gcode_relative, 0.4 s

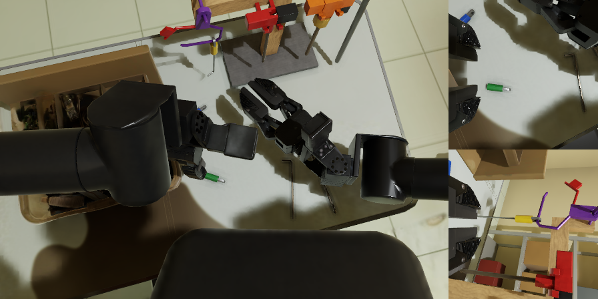R 434 -98 95, 88 46 -14, 47 -88 6, 12. L 314 29 96, -2 -17 -98, -91 41 -5, 33. Camera 156 24 780, 23 -5 -97, -23 -97 0

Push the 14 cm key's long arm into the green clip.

T1 G91 G1 X0.0 Y0.0 Z0.0 A0.0 B0.0 C0.0 S11.8
T2 G91 G1 X-10.4 Y-1.2 Z-21.9 A2.6 B-0.7 C-2.5 S33.3
